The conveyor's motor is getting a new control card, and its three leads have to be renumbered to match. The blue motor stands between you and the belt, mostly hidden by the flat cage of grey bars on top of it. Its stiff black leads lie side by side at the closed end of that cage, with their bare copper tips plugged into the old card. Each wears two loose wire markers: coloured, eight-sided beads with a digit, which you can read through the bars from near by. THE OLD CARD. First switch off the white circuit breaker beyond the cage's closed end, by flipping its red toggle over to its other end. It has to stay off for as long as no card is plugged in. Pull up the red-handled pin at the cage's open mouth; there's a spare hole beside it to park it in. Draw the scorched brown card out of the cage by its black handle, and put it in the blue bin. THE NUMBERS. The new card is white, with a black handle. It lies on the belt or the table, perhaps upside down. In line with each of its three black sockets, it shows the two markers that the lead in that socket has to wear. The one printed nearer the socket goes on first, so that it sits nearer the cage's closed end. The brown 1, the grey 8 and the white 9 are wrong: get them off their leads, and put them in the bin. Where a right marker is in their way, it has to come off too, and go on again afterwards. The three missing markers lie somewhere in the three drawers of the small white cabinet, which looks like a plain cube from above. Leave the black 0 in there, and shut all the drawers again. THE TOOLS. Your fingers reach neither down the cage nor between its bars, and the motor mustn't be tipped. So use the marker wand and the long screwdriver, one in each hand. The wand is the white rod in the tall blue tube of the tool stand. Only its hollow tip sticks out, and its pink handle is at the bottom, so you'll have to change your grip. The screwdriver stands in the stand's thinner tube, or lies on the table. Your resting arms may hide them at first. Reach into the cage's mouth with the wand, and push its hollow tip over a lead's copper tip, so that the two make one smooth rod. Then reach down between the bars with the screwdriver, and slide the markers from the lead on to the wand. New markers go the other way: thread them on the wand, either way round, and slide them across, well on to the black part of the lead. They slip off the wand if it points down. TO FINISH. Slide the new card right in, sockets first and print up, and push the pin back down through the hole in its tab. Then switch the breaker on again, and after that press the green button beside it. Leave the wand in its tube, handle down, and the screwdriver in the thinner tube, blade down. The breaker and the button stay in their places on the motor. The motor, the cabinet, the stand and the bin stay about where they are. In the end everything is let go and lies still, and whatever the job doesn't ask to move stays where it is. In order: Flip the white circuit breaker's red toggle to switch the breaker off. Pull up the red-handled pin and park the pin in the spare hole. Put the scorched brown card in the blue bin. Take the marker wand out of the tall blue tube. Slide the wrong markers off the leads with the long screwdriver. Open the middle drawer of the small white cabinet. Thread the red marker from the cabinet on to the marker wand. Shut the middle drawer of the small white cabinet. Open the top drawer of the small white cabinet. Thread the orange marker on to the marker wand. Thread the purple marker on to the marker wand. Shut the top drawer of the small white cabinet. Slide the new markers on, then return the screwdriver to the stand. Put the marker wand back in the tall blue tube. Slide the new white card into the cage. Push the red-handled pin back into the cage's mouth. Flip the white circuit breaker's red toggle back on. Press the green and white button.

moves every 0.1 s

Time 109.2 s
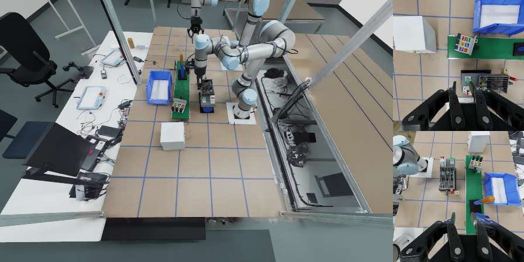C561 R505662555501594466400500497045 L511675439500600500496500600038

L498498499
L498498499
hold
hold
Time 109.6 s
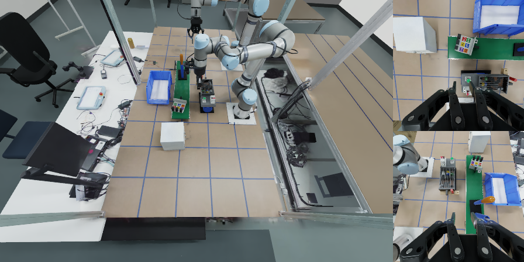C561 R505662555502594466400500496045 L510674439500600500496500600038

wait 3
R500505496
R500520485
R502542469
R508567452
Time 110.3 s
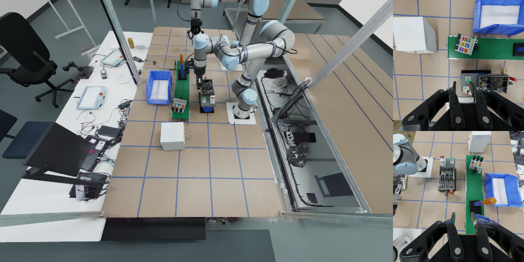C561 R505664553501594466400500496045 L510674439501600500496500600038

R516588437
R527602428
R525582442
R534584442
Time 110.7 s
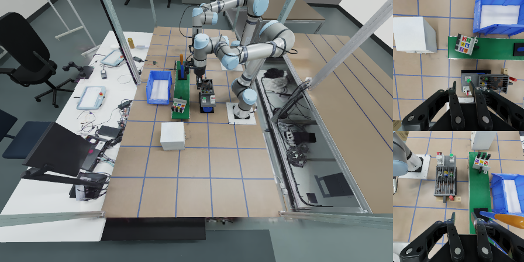C561 R509687537501594466400500496045 L510674439501600500496500600038

R540580447
R542575451
R538562461
R528543474
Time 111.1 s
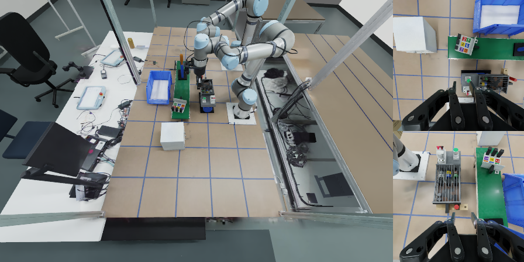C561 R518704525501594466400500496045 L510674439501600500496500600038

R518526485
R510514492
R505507497
R503504499
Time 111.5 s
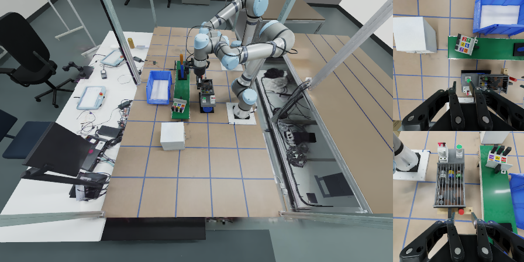C561 R522709522501594466400500496045 L510674439501600500496500600038

hold
hold
R498498501
R498497501
R498497501
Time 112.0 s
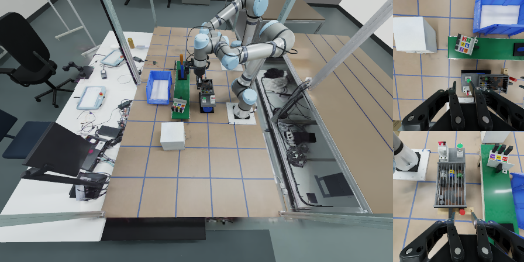C561 R522710522502594466400500496045 L510674439501600500496500600038

R498497501
R498498501
hold
hold
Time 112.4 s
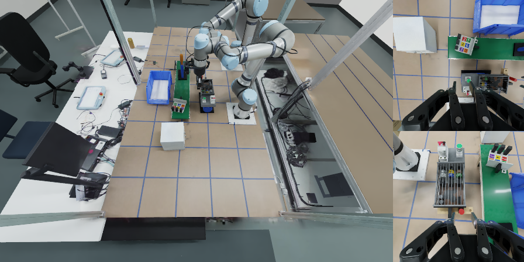C561 R522709522502594466400500496045 L510674439501600500496500600038

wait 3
R501505498
R502510497
R503514496
R504519496
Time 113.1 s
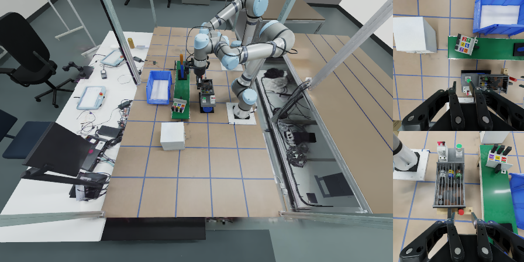C561 R521710522501594466400500496045 L510674439500600500496500600038

R503520496
R503520496
R502520496
R502520495
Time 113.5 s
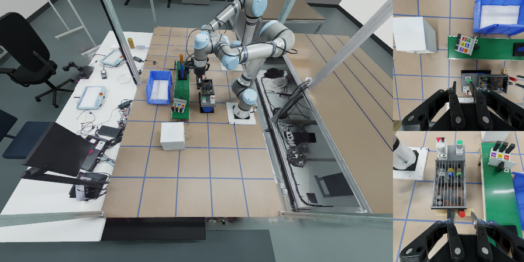C561 R522714521501594466400500496045 L510674439500600500496500600038

R502520495
R502519495
R502515497
R502511498
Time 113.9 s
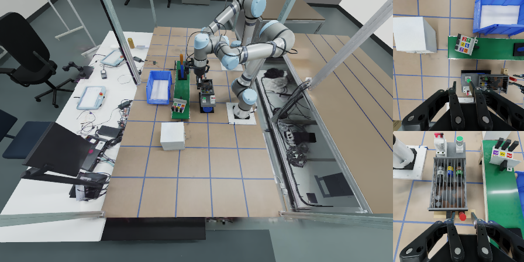C561 R522718520501594466400500496045 L510674439500600500496500600038

R501508499500500500460
R501505500500500500460
R501504500500500500460
R501503500
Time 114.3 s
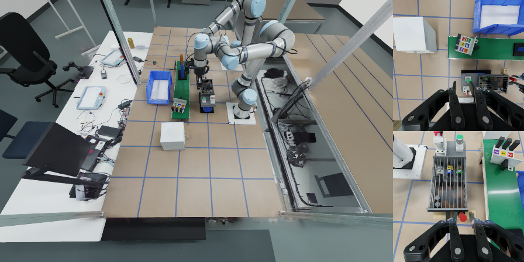C561 R522719519501594466400500496028 L510674439500600500496500600038

R501502500500500499465
R501501500500500499480
R501501500500500499483
R501501501500500499483
R501501501500500500483
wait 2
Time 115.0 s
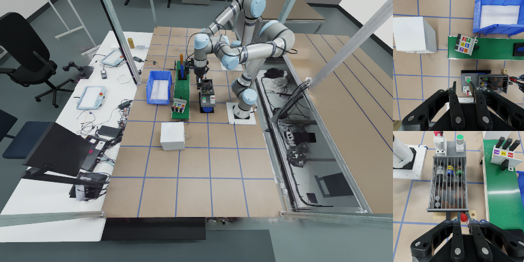C561 R522719519501594465400499496017 L510674439501600500496500600038

hold
hold
R500486501
R500470501
R498469501
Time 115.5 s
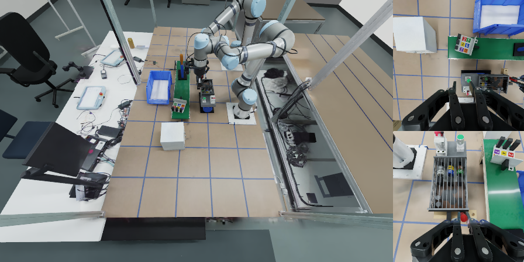C561 R523718520501594466400500496017 L510674439501600500496500600038

R495469500
R491478500
R488486500
R488491500
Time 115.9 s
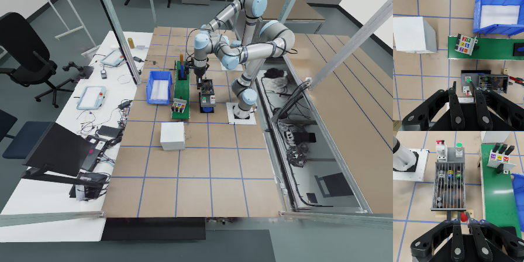C561 R521712519501594466400500496017 L510674439501600500496500600038

R487494500
R487497500
R487497499
R489498499
